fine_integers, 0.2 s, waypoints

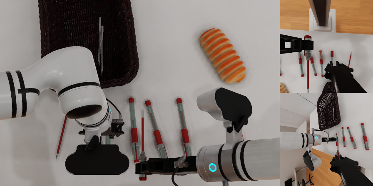R 215 1 139, -1 71 -70, 1 -70 -71, 13. L 296 88 47, -1 0 -100, -2 100 0, 23. Camera 150 -2 848, 28 2 -96, 2 -100 -1
21471,72,13867,-23497,-181,19,1306,29583,8791,4739,363,-31357,44,2276

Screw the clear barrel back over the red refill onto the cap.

21446,70,13861,-23500,-184,29,0,29588,8542,4810,360,-31372,168,2336
